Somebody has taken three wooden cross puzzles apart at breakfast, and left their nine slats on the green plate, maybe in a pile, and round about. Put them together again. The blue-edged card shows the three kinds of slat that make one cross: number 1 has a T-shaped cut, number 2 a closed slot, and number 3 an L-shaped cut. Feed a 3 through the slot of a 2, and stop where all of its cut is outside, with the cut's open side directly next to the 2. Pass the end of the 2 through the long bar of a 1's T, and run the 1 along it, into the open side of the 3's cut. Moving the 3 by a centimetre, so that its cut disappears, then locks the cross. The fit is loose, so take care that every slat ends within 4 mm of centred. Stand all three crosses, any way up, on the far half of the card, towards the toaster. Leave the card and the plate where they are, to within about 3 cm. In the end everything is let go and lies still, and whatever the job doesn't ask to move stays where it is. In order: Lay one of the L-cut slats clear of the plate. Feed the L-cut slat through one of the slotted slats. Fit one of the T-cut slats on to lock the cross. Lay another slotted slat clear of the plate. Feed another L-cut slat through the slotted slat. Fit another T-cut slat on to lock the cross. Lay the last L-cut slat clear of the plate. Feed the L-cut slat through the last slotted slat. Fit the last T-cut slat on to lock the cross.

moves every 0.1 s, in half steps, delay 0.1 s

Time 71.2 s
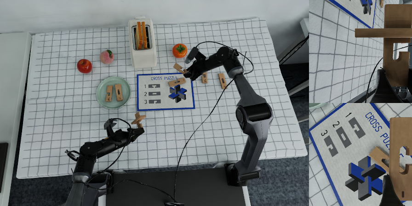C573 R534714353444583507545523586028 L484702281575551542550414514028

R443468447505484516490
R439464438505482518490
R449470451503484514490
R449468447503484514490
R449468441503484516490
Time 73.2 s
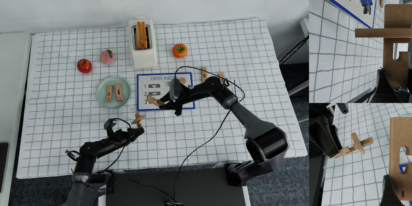C573 R503695308417554488502525597028 L484702281575551542550414514028

R482490465502496508490
R482496473502496506490
R483500477
R485502479
R485502479
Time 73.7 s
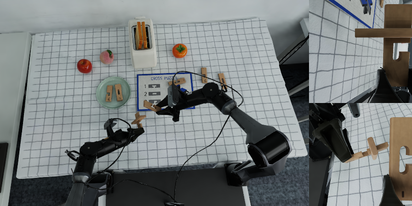C573 R500694303415551487500525597028 L484702281575551542550414514028

R485500479
R485500479
R491498483
R495496488
R497494490
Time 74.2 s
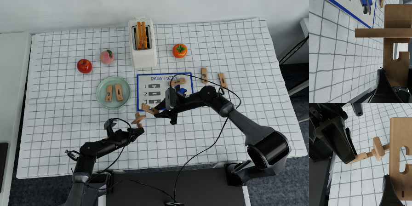C573 R498696300415551487500524597028 L484702281575551542550414514028

R496492492
R496492492
R496494492
R498496494
R498498496
hold
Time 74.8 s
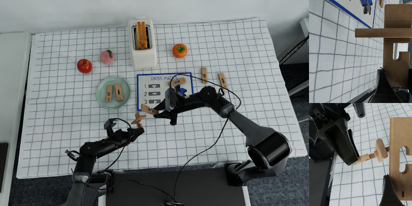C573 R498695299415550487499524597028 L484702281575551542550414514028

hold
R495506490498500502490
R489514481496502504490
R485516481
R485514487
R486510495
